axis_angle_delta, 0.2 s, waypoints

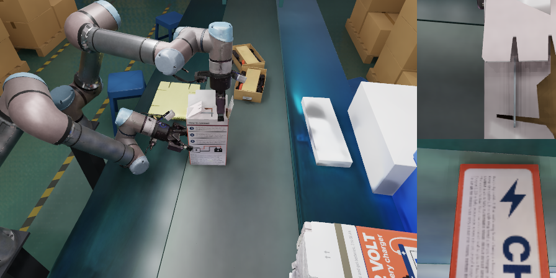R 607 210 111, 90 8 -42, -9 100 0, 69. L 727 195 293, 6 -17 -98, -11 98 -17, 87. Camera 789 -594 961, -10 70 -71, 99 14 0

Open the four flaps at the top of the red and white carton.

right position: 0.0 0.0 0.0; gripper: 2.9
left position: 0.1 -0.9 1.4; rotation: -0.30 -0.03 -0.95 0.1; gripper: 8.8
